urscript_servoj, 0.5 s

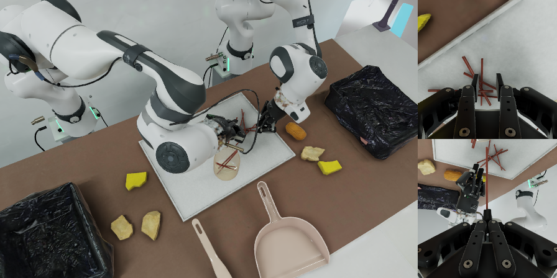R joints 16 22 10 -86 49 100 75, 509 56 252, -38 69 -62, -88 -48 1, 2. L joints -26 2 7 -132 -25 127 -59, 455 218 45, -17 -30 -94, 87 -49 0, 27. Camera 906 -237 961, -46 24 -85, 46 89 0
servoj([0.2786, 0.3856, 0.1830, -1.5085, 0.8577, 1.7488, 1.3040]) # right
rq_move(249) # right
servoj([-0.4584, 0.0390, 0.1292, -2.3064, -0.4354, 2.2236, -1.0283]) # left
rq_move(175) # left

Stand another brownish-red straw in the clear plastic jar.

servoj([0.2764, 0.4328, 0.1661, -1.5846, 0.8638, 1.8189, 1.1826]) # right
rq_move(255) # right
rq_move(176) # left
